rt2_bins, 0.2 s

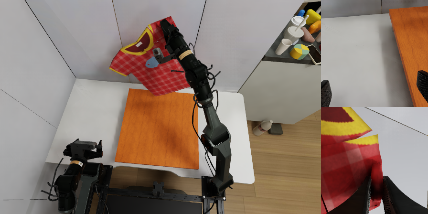R 460 19 658, 77 58 24, -40 15 91, 12. L 106 326 266, 84 7 -54, 6 -100 -5, 100. Camera -104 -17 1090, 47 3 -88, 10 -99 2

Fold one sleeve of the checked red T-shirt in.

0 111 128 112 109 155 136 255 128 128 128 128 128 128 0
